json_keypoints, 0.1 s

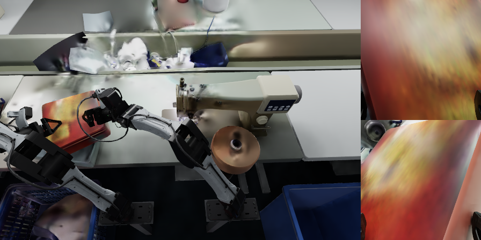R 368 347 179, 35 81 -47, 68 -57 -46, 98. L 312 523 170, 73 -33 -60, 2 -87 50, 98. Camera -147 8 881, 56 -2 -83, -3 -100 1
{"right": {"points": [325.0, 250.4, 235.0, 327.2, 380.9, 205.9, 407.9, 313.9, 151.4]}, "left": {"points": [224.0, 561.7, 241.6, 312.9, 471.3, 198.9, 310.3, 573.8, 140.2]}}

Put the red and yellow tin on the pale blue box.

{"right": {"points": [311.4, 293.8, 231.0, 288.8, 423.4, 206.7, 380.6, 374.9, 150.1]}, "left": {"points": [230.9, 585.9, 253.7, 326.3, 497.9, 221.3, 327.9, 600.5, 162.8]}}
